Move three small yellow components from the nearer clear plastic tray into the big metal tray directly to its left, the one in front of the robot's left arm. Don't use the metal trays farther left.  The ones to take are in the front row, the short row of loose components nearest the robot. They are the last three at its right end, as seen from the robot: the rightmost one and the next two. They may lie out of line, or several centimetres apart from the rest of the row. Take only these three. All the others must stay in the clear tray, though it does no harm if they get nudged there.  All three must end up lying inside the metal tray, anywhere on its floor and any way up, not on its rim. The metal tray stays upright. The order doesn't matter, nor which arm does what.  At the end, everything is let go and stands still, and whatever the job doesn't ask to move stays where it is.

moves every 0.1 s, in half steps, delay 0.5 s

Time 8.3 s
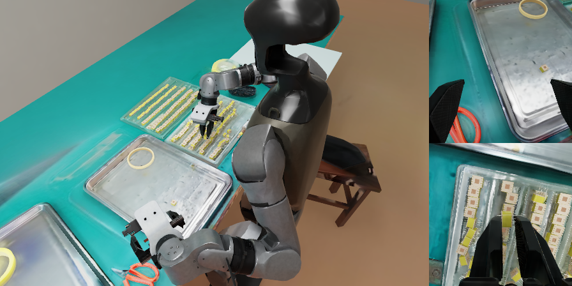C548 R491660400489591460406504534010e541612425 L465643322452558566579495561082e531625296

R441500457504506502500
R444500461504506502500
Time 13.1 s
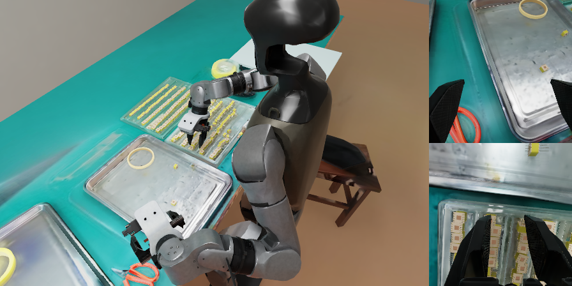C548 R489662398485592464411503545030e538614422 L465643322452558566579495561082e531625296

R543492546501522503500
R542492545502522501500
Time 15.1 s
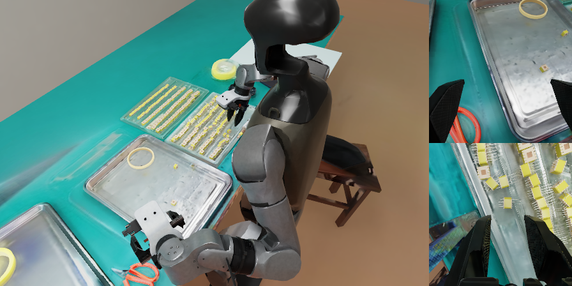C548 R517662422477594475439506579030e569609427 L465643322452558566579495561082e531625296

R498498504
R498498504
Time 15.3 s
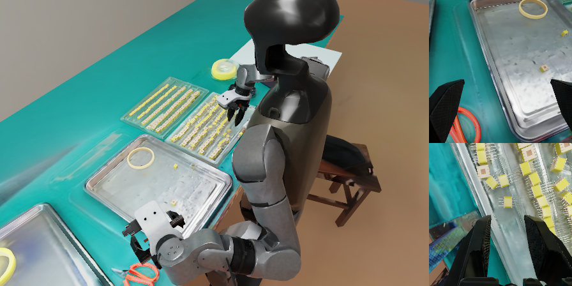C548 R517662423477594476440506580030e569609427 L465643322452558566579495561082e531625296

R498498504
R498498504
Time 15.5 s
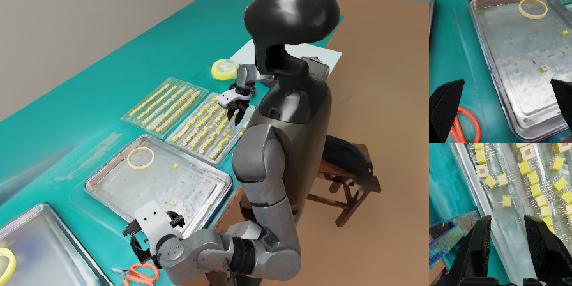C548 R517662423476594476440505580030e569609426 L465643322452558566579495561082e531625296

R498498504
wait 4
R492514493
R487528486
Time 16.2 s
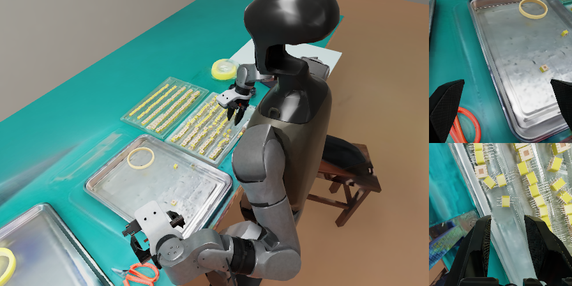C548 R517662423476594476440505580030e569610426 L465643322452558566579495561082e531625296

R486536488
R492536493
R495532497
R496528500
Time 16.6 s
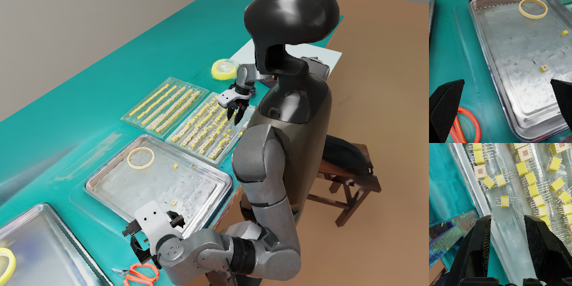C548 R517662423476594476440505580030e569610426 L465643322452558566579495561082e531625296

R497520501
R497514501
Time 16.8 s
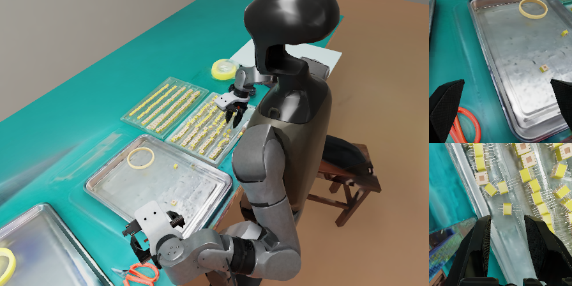C548 R516665421476594475440506580030e568612426 L465643322452558566579495561082e531625296

R497506501502498501494
R498504499502498501494
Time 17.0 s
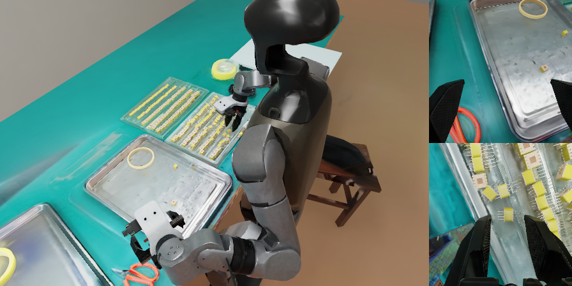C548 R515669420476594475440506580030e567614425 L465643322452558566579495561082e531625296

R498502499502498501488
R498500499500498500488
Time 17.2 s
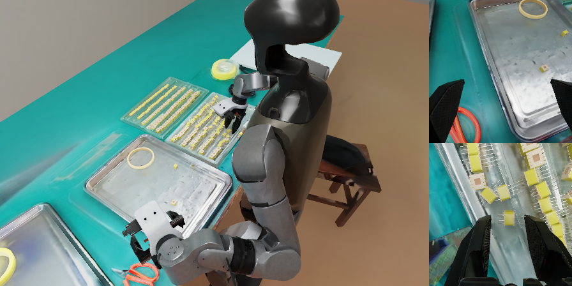C548 R515670420476594476440506580030e567615424 L465643322452558566579495561082e531625296

R499500497500498500489
R499500497500498500492
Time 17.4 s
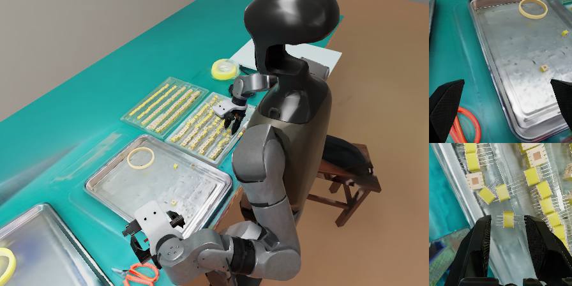C548 R515671420476594476440505580029e567615424 L465643322452558566579495561082e531625296

R498500499500498500493
R498500499500498500494
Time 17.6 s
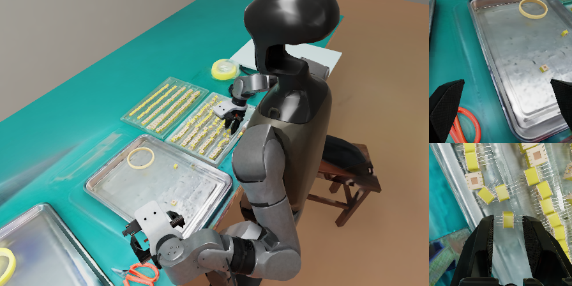C548 R515671421476594477440505580021e567615424 L465643322452558566579495561082e531625296

R498500499500498500495
R498500499500498500495
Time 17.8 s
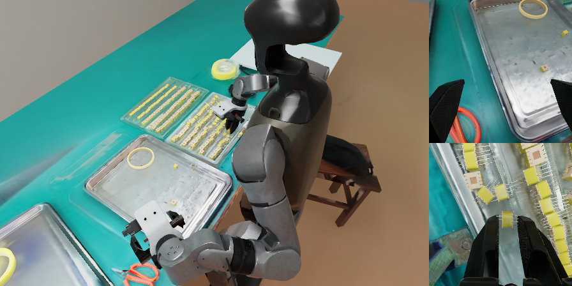C548 R515671421476594476440505580012e567615424 L465643322452558566579495561082e531625296

R498480499501496503504
R496458498501492503500
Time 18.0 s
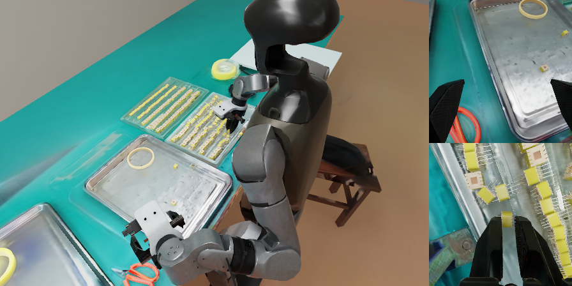C548 R515671421476594476440505580010e567615424 L465643322452558566579495561082e531625296

R486440488498478508500
R478436481494468511500
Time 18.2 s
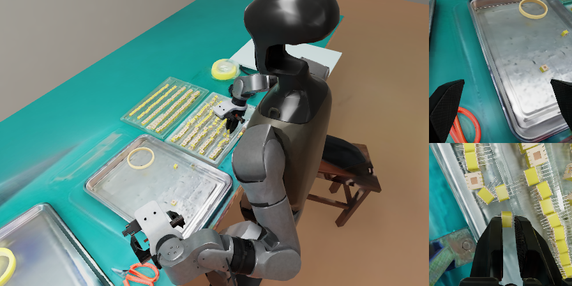C548 R515671421476594476440505580010e567615424 L465643322452558566579495561082e531625296

R482458483495474509500
R491480491497486505500
R498494495
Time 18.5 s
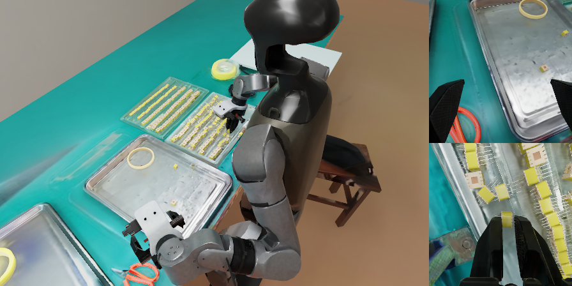C548 R515669421476594477438504579010e567614425 L465643322452558566579495561082e531625296

R498494499
R498496499
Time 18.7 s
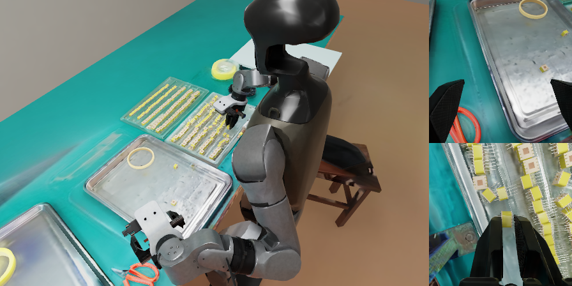C548 R513663420476593474432503573010e566612426 L465643322452558566579495561082e531625296

hold
hold
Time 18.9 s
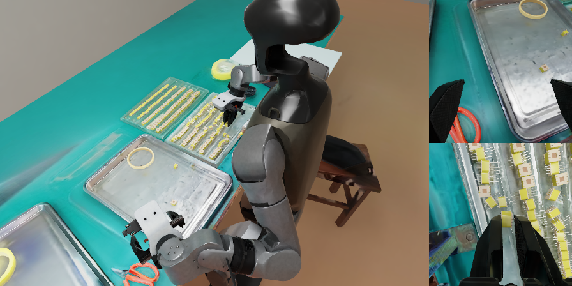C548 R512662419476593472429503570010e566611427 L465643322452558566579495561082e531625296

R483498477500490500500
R466498457499480502500
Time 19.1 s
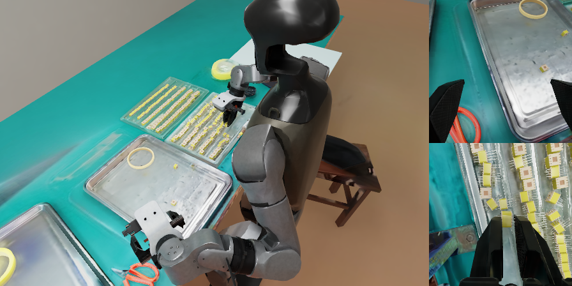C548 R512661419475593471428502569010e566610427 L465643322452558566579495561082e531625296

R455500440497476501500
R457504436499476497500
R463504446501482498500
R465506447502482496500
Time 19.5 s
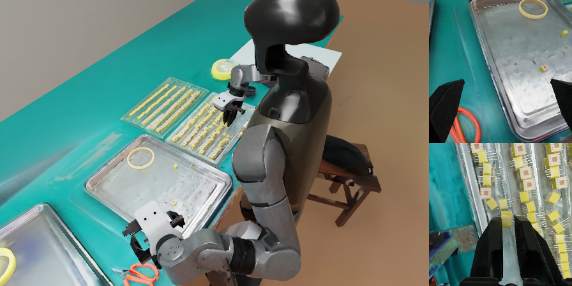C548 R511661418476592471427502568010e565611427 L465643322452558566579495561082e531625296

R463506446502482496500
R462504448501482498500
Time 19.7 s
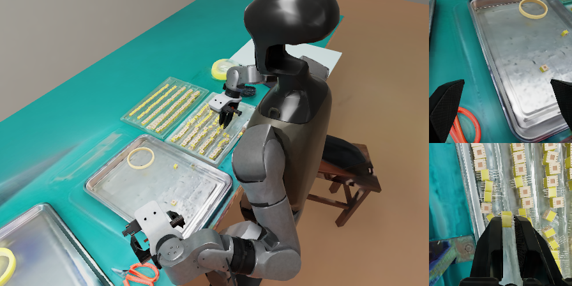C548 R507660414476592468423502564010e562612427 L465643322452558566579495561082e531625296

R464506449501484498500
R459504446503482499500
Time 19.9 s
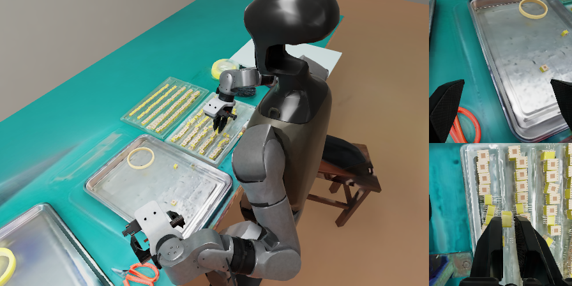C548 R502660406478591466417502556010e555614426 L465643322452558566579495561082e531625296

R460502449503484499500
R459504450503482499500
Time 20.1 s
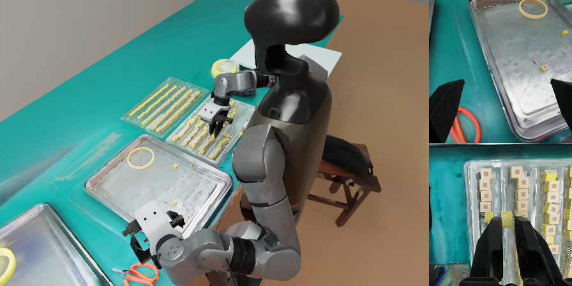C548 R499660403480591465415502553010e551615426 L465643322452558566579495561082e531625296

R457504445503480499500
R459502450502482501500
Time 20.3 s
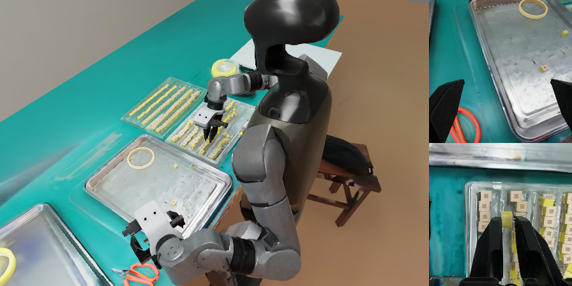C548 R496660398482591463412502548010e545615424 L465643322452558566579495561082e531625296

R459504450502482501500
R456504447502482501500
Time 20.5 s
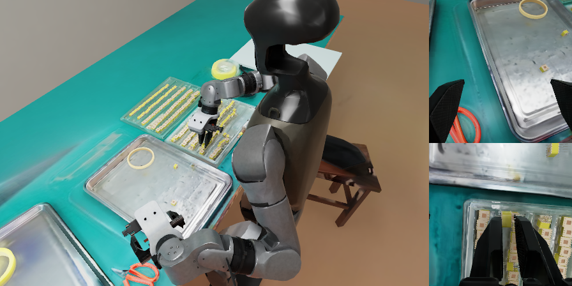C548 R491660391484591462409502542010e539616421 L465643322452558566579495561082e531625296

R454502450502482501500
R467518460502482501500
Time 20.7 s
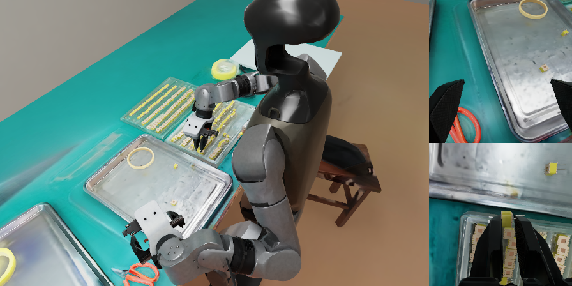C548 R488660388486591462408502539010e535616419 L465643322452558566579495561082e531625296

R477530476502486501500
R482534483504488502500
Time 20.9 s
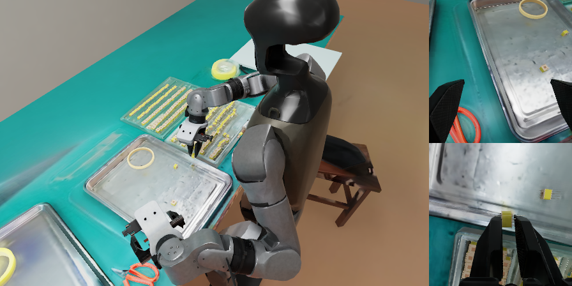C548 R485660383488591461406502533010e530616416 L465643322452558566579495561082e531625296

R483526486503488504500
R485520490503492504500
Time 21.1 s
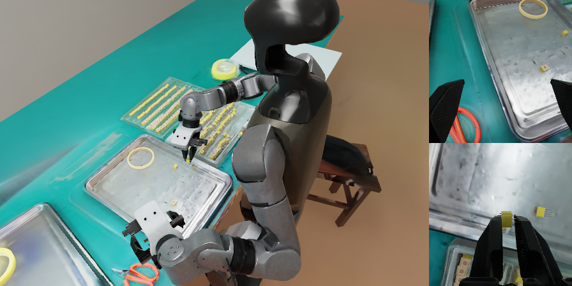C548 R480660376491591459404502527010e525615411 L465643322452558566579495561082e531625296

R489516492503494504500
R492514493
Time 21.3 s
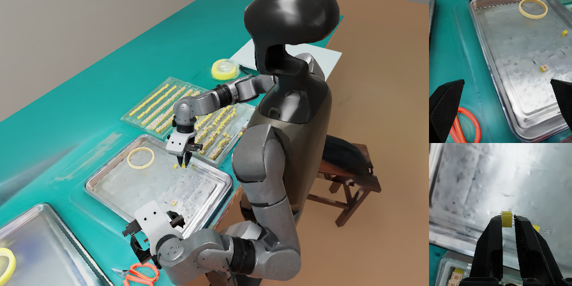C548 R478663374493591460403503524010e522615408 L465643322452558566579495561082e531625296

R493512496
R494514494
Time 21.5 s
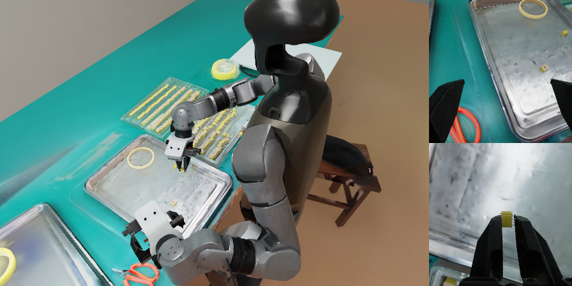C548 R477666373494591459402503521010e522615406 L465643322452558566579495561082e531625296

R497516494
R497512494
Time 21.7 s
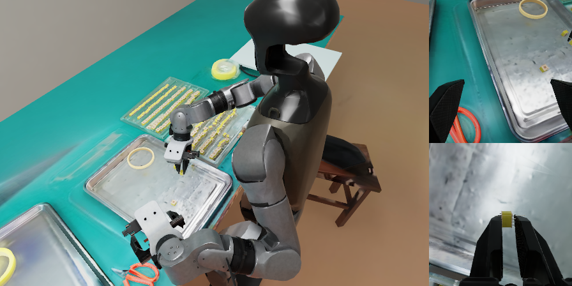C548 R476668372494591459402503520010e521615405 L465643322452558566579495561082e531625296

R498506495502496501521
R498502495502496501521
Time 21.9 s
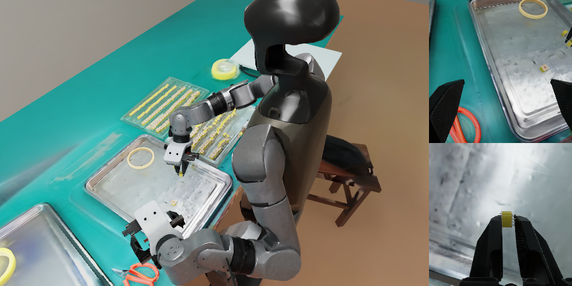C548 R476669372494591460402502519010e521616404 L465643322452558566579495561082e531625296

R498500495502496501513
R498498495
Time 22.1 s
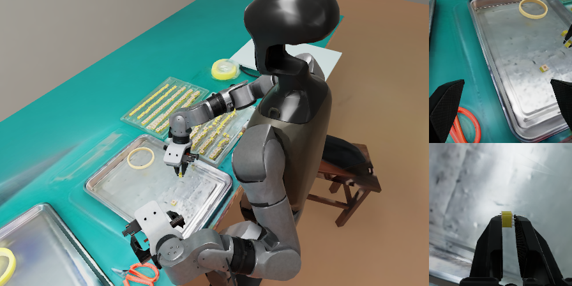C548 R476670372494591460402502519010e520616403 L465643322452558566579495561082e531625296

R498498495
R497496494
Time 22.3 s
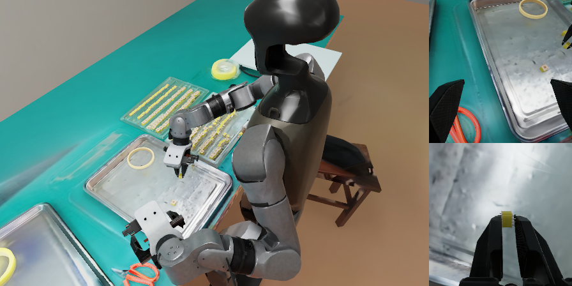C548 R476671372494591460402502519014e520616403 L465643322452558566579495561082e531625296

R496496495
R497498496
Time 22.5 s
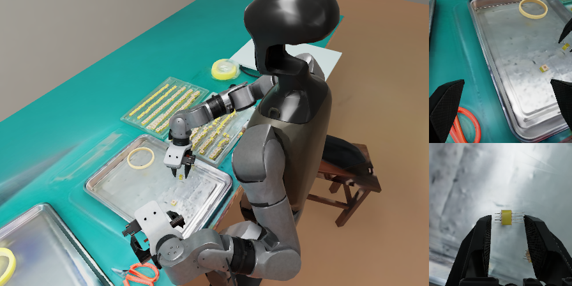C548 R476672372494591460402502519029e520616402 L465643322452558566579495561082e531625296

R497496494
R497496494
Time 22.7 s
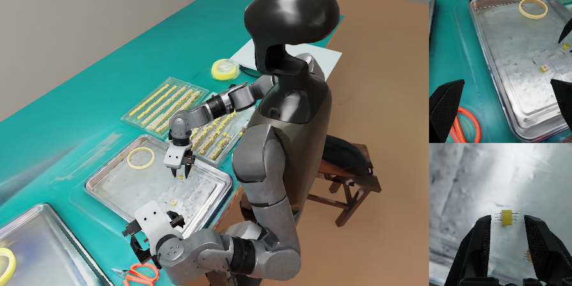C548 R476672372494591460402502519030e520616402 L465643322452558566579495561082e531625296

R497496494
R497496494
R497496494
R497496494
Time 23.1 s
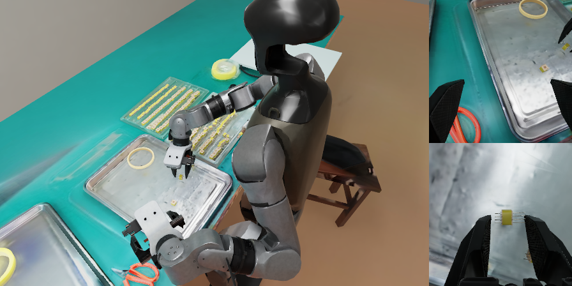C548 R476672372494591460402502519030e520616402 L465643322452558566579495561082e531625296

R497496494
R497496494
R497496494
R496496498
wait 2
R503476504
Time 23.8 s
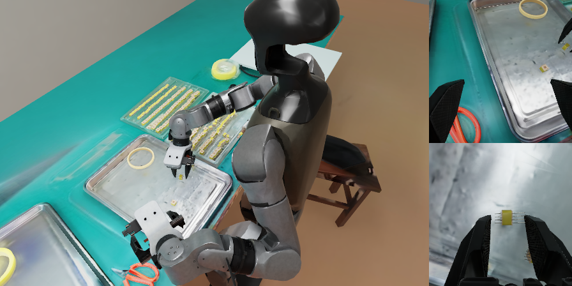C548 R476672372494591460402502519030e520616402 L465643322452558566579495561082e531625296

R507452508
R521438525499486502500
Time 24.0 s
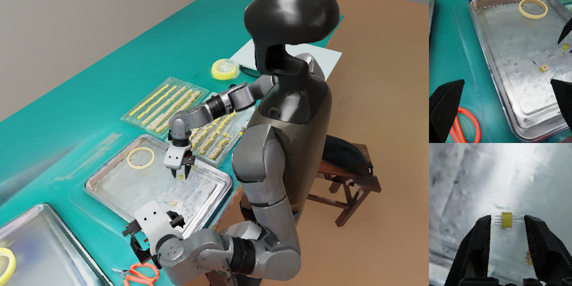C548 R476672372494592460402502518030e520616402 L465643322452558566579495561082e531625296

R533438545499474502500
R543460555499464502500
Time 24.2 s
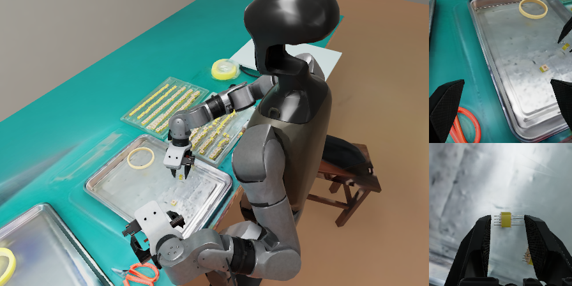C548 R475672372494592460402502518030e520616402 L465643322452558566579495561082e531625296

R547480557499460502500
R538492539497464501500
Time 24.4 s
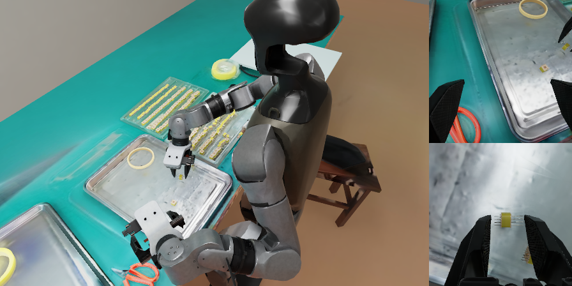C548 R476670372494592461402501517030e520615403 L465643322452558566579495561082e531625296

R541500542498464499500
R544502553498464499500
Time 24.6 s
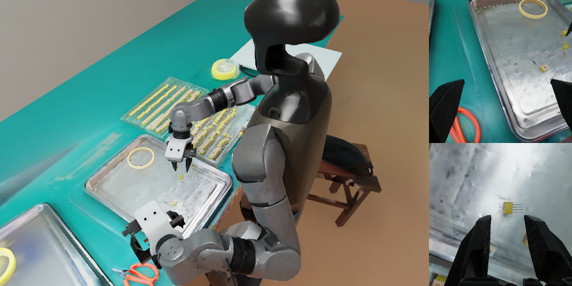C548 R478664377496592462401501512030e522613409 L465643322452558566579495561082e531625296

R540502551500470500500
R541502550498470499500e522476530
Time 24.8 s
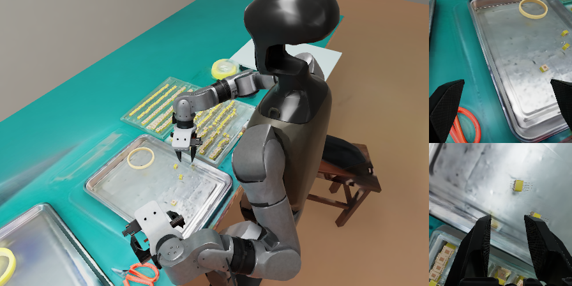C548 R481661381499592462400500503030e524612413 L465643322452558566579495561082e531625296

R545502556500466500500e521472529
R538500552498470499500
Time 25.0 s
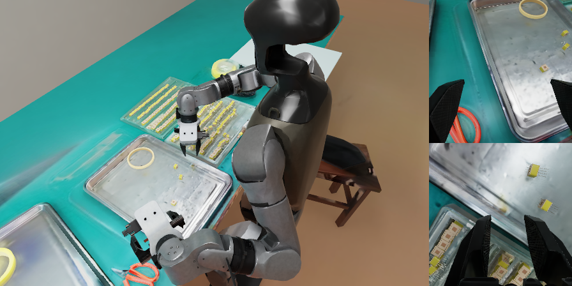C548 R485661386504592462401500489030e527611418 L465643322452558566579495561082e531625296

R537500549497468501500
R539500558499468502500
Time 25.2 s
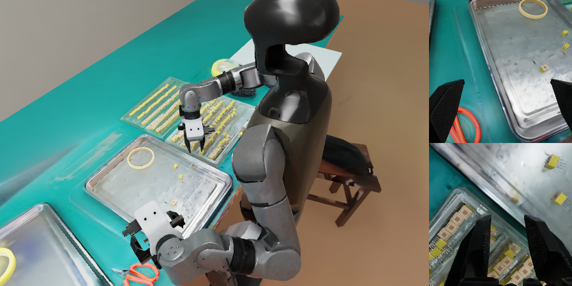C548 R489661392508593464402500479030e529610420 L465643322452558566579495561082e531625296

R537500558501472503500
R534500550502474501500
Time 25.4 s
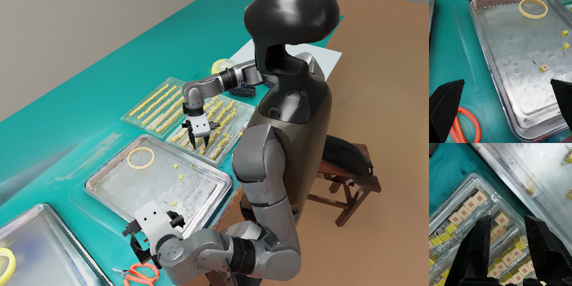C548 R492662395511593465404501472030e530608422 L465643322452558566579495561082e531625296

R532502547500476500500e502482508
R528502545501480498500e499480506
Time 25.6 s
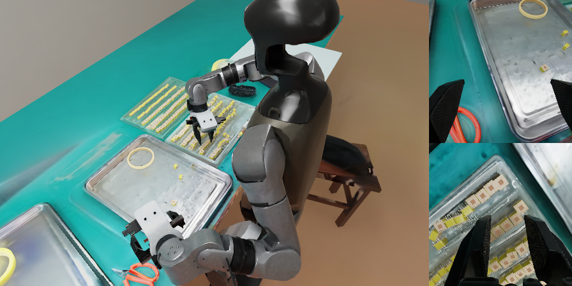C548 R495662400515593466407501463030e532606424 L465643322452558566579495561082e531625296

R523500537500484500500
R518500526498490499500
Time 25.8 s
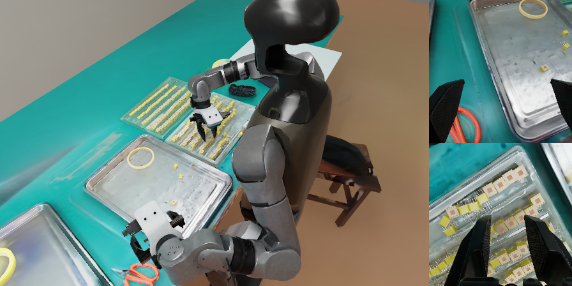C548 R499662406518593468413500452030e533605425 L465643322452558566579495561082e531625296

R513498523499490502500
R510498524502488501500
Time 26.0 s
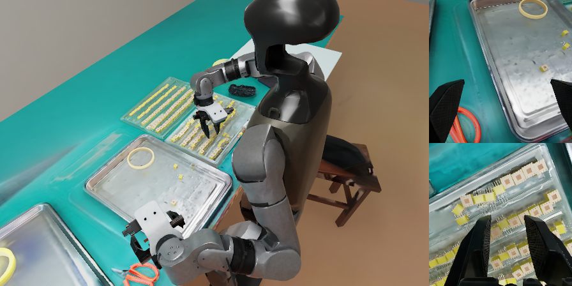C548 R501662408520593470416500446030e534604426 L465643322452558566579495561082e531625296

R509498521502486501500
R509500521502486501500
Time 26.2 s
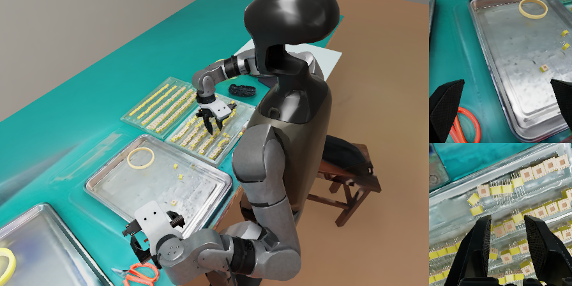C548 R503662412522593472420501440030e533603426 L465643322452558566579495561082e531625296

R510500519502486501500
R510500519502488501500e491486500
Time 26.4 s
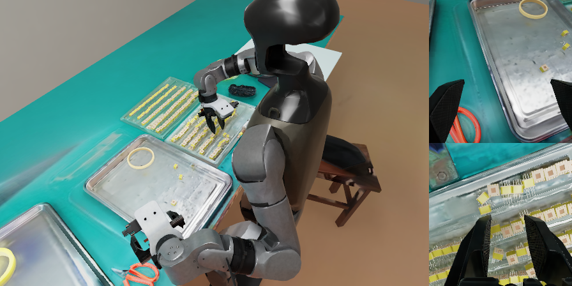C548 R505662414524593473423501436030e533603426 L465643322452558566579495561082e531625296

R506498515502494501500e493486501
R506500510
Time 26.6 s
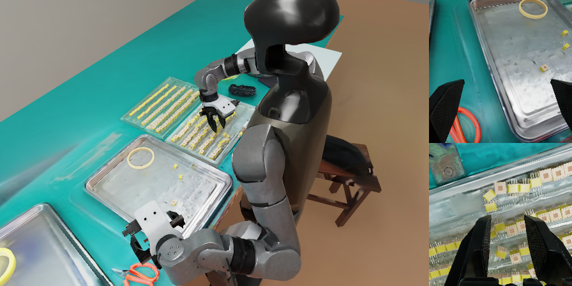C548 R506662415525593474426501433030e533602426 L465643322452558566579495561082e531625296

R504500505
R502498505
